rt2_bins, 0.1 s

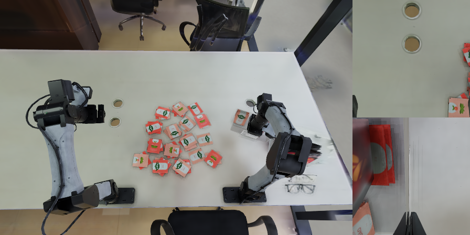R 300 -371 70, 0 0 -100, -93 36 0, 2. L 273 356 304, 48 1 -88, 2 -100 0, 98. Camera -88 38 969, 46 -3 -89, -1 -100 2

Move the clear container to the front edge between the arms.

0 128 134 136 128 127 141 255 128 128 128 128 128 128 0
